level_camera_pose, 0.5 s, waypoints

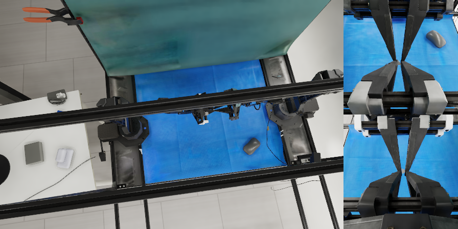R 233 1135 344, -84 53 -10, -12 -1 99, 3. L 213 1142 341, 86 50 11, 13 -1 -99, 4. Camera 1396, 0 96 27, 100 0 0
R558784336416553490488499599003 L553786335586550511513499401004

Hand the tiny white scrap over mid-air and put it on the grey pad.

R558784336416553490488499599056 L553785335586550511513499401000
